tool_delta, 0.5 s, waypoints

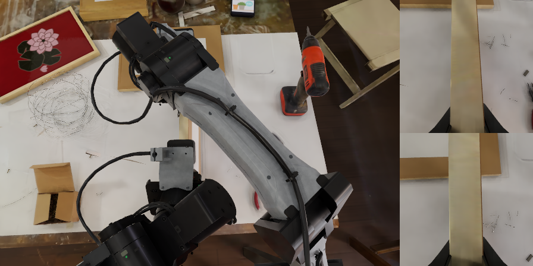R -30 494 288, 10 87 49, 99 -11 1, 19. L -28 503 102, 8 72 69, 99 -11 0, 19. Camera 702, 0 94 34, 100 0 0

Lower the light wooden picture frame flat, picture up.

R508491480510500505481 L517490484509503510481
